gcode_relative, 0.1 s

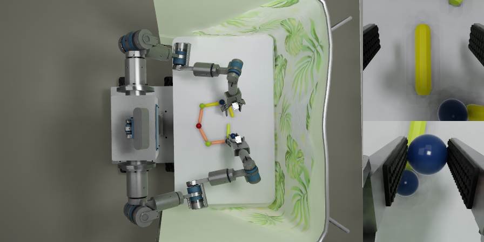R 504 -64 82, -4 34 -94, 99 14 1, 33. L 506 72 72, 15 -45 -88, -95 -31 -1, 74. Camera 163 26 1991, 2 0 -100, 100 -2 2

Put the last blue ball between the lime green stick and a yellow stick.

T1 G91 G1 X0.0 Y0.0 Z0.0 A0.0 B0.0 C0.0 S22.5
T2 G91 G1 X0.4 Y0.0 Z0.5 A0.0 B0.0 C0.0 S72.1
